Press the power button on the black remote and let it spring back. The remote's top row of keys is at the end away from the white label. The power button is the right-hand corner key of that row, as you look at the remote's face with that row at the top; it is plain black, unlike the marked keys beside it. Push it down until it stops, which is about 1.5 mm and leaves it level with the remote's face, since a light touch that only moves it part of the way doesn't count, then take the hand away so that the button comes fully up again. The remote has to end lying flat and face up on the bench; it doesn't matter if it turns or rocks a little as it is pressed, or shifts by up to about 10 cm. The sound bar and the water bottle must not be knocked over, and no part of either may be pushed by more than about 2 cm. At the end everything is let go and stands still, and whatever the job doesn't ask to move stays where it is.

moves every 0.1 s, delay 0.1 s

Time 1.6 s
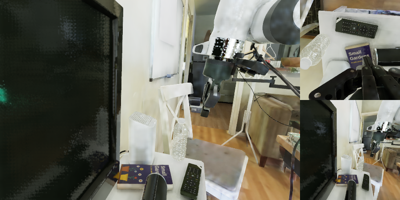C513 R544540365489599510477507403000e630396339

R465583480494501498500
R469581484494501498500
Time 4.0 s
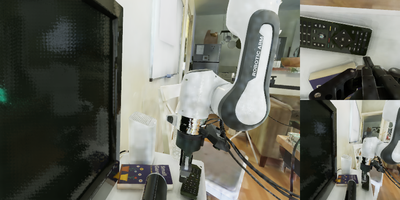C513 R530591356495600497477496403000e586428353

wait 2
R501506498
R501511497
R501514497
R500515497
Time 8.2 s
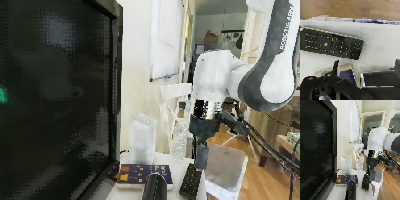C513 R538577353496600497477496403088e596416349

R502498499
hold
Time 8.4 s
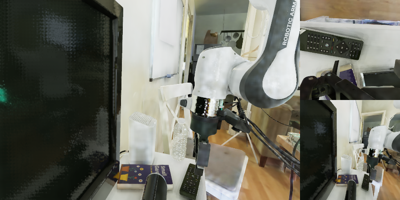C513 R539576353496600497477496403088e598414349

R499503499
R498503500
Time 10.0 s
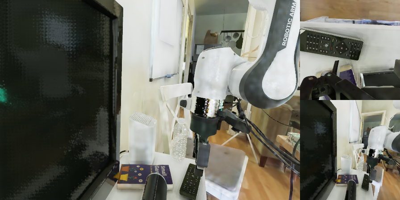C513 R539576353496600497477496403088e598415350

hold
hold
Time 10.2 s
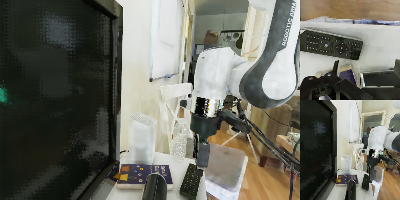C513 R539576353496600497477496403088e598415350

hold
hold
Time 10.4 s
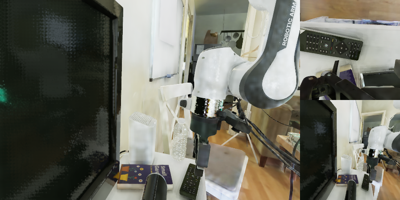C513 R539576353496600497477496403088e598415349

hold
hold
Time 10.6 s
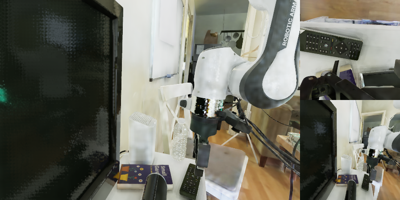C513 R539576353496600497477496403088e597415349

hold
hold
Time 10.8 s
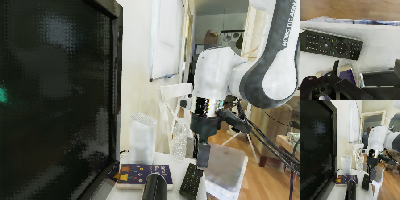C513 R539576353496600497477496403088e597415349

done
